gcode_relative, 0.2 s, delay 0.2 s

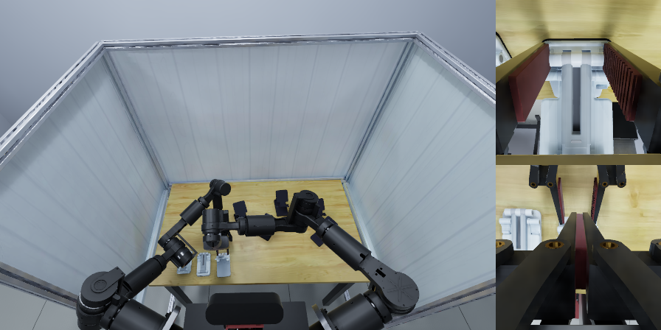R 314 119 154, 30 3 -95, 8 -100 0, 0. L 341 123 28, -59 -5 -81, 9 -100 0, 43. Camera -126 -11 1244, 65 0 -76, -2 -100 -1

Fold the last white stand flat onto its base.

T1 G91 G1 X-0.1 Y0.1 Z-11.0
T2 G91 G1 X0.0 Y0.0 Z0.0 A0.0 B0.0 C0.0 S34.9
